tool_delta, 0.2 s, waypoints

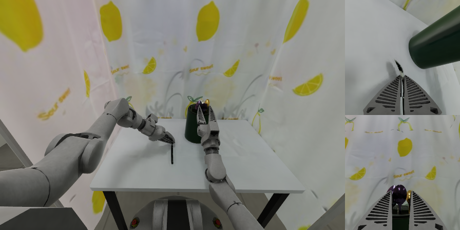R 178 350 676, 1 -40 92, 100 0 -1, 46. L 4 561 647, 65 71 29, 76 -62 -20, 5. Base. Camera 591, 0 50 86, 100 0 0

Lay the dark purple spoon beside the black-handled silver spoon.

R503500501499499500501 L500500500500500501497 B499500500
